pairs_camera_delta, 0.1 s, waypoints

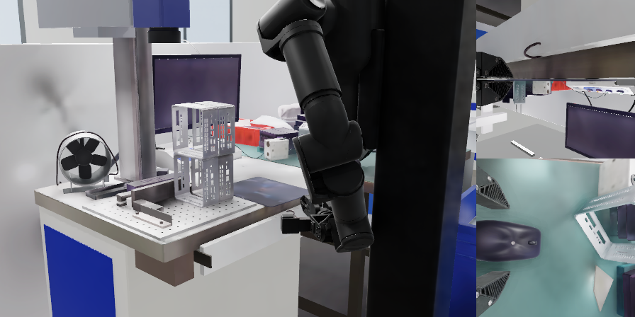R 420 7 1856, -35 62 70, 84 -13 53, 84. L 198 126 1466, -20 -23 95, 0 -97 -23, 5. Camera 456, 0 -97 -23

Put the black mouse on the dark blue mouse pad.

R: position x=-3 y=+3 z=+6 rotation rx=+0.2 ry=-0.5 rz=+0.1 grip=-42 | L: position x=-11 y=-3 z=+8 rotation rx=+0.4 ry=+0.0 rz=-0.2 grip=-5
